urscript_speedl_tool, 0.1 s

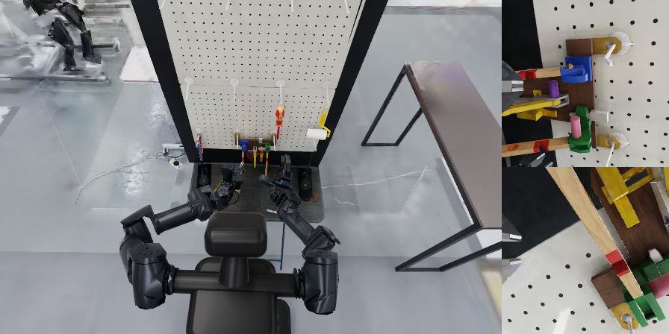R 180 1120 800, 17 -24 96, 46 -84 -29, 18. L -37 1065 713, 36 21 91, 93 -4 -36, 0. Camera 1369, 0 83 55, 100 -1 0

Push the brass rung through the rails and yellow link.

speedl(in_tool([0.000, 0.000, 0.000, 0.00, 0.00, 0.00]), a=5) # right
rq_move(211) # right
speedl(in_tool([-0.053, -0.058, -0.037, -0.03, -0.25, 0.02]), a=5) # left
rq_move(255) # left
